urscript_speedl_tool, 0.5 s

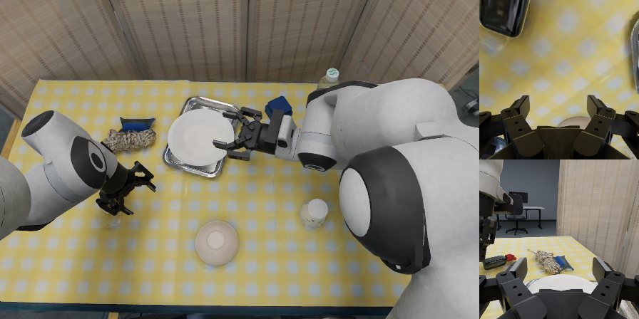R -48 731 407, -96 7 27, 27 -4 96, 80. L -259 799 233, 32 93 -16, 67 -10 74, 72. Camera 898, 0 92 40, 100 0 0

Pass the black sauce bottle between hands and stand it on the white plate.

speedl(in_tool([0.005, 0.028, 0.039, -0.05, 0.10, 0.02]), a=5) # right
rq_move(15) # right
speedl(in_tool([0.092, -0.047, -0.023, 0.18, 0.33, 0.39]), a=5) # left
rq_move(40) # left
